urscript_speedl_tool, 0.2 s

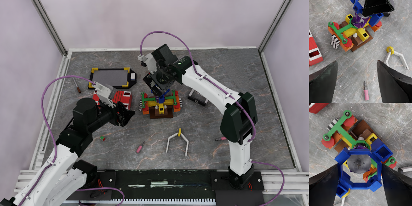R -3 782 532, -42 83 36, 64 0 77, 64. L -134 745 407, 62 32 71, 78 -28 -56, 60. Camera 956, -3 86 50, 100 3 0

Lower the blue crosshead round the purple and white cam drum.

speedl(in_tool([-0.012, 0.004, 0.025, 0.00, -0.04, 0.01]), a=5) # right
rq_move(104) # right
speedl(in_tool([0.000, 0.000, 0.000, 0.00, 0.00, 0.00]), a=5) # left
rq_move(75) # left
